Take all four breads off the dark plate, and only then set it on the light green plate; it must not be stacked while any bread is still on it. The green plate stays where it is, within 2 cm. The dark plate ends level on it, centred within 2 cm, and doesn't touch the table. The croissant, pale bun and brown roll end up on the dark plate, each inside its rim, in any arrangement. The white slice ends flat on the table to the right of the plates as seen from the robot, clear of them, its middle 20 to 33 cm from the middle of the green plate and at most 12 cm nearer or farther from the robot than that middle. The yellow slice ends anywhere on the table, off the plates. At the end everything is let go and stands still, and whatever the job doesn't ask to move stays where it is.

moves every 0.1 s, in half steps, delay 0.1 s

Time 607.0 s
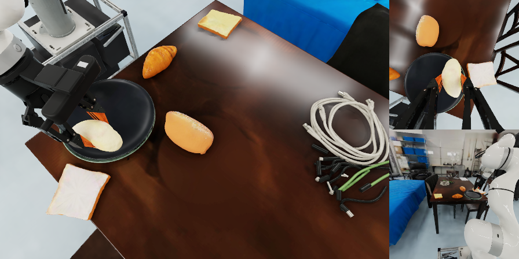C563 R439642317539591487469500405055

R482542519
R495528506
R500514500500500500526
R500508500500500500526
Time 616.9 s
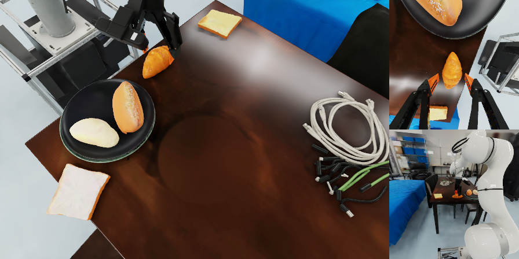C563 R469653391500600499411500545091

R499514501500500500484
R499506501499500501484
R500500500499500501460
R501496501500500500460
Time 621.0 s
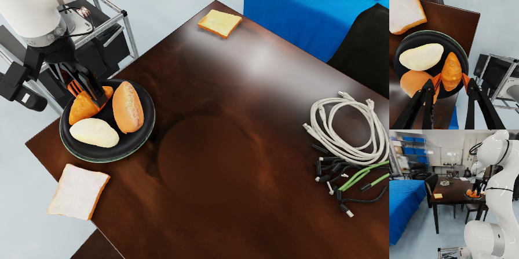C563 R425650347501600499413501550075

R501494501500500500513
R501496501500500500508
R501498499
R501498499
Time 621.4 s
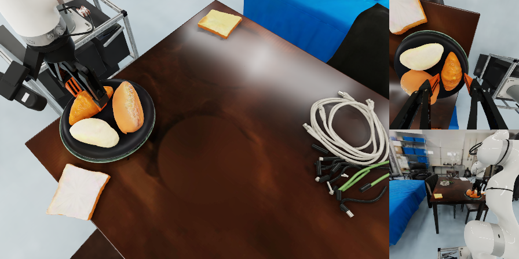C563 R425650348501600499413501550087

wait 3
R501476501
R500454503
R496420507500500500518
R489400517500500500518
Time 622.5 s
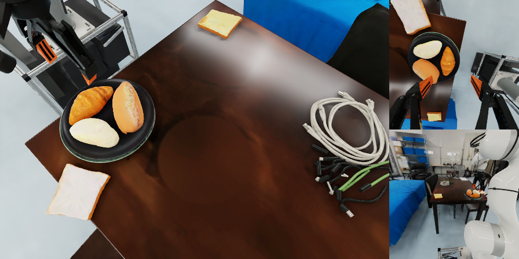C563 R421624354501600499413501550132

R492480514500500500509
R497492506
hold
hold
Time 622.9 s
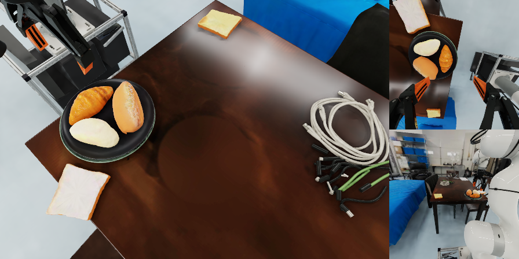C563 R420622356501600499413501550141

hold
hold
hold
hold
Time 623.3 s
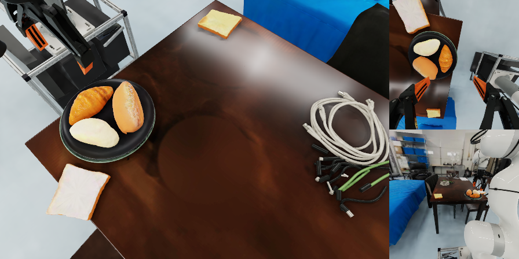C563 R420622356501600499413501550141

hold
hold
hold
hold
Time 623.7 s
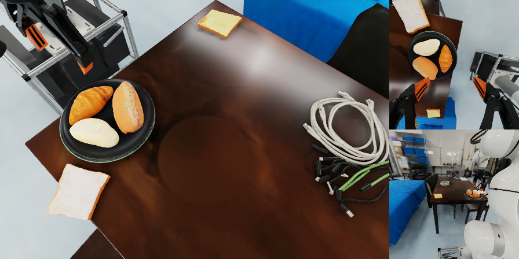C563 R420622356501600499413501550141

hold
hold
hold
hold
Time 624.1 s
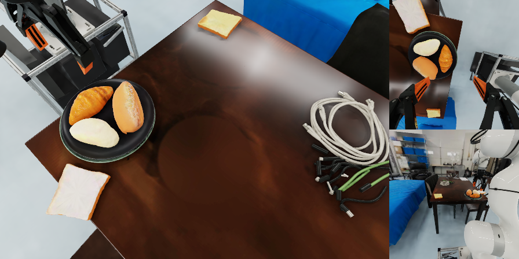C563 R420622356501600499413501550141

done
